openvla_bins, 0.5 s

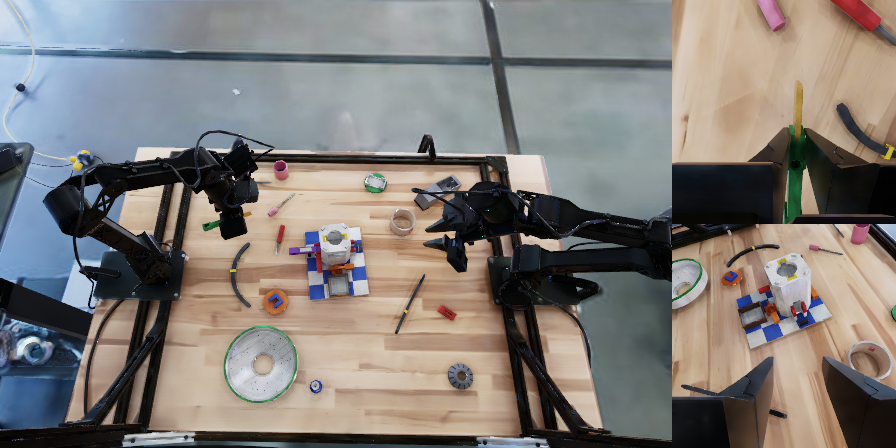R 211 29 904, -74 20 64, 25 -80 54, 33. L -263 -20 1061, 9 43 90, 30 85 -44, 10. Camera 1024, 1 -42 -91

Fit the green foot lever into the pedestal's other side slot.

119 126 133 120 122 154 108 148 122 119 126 130 98 0
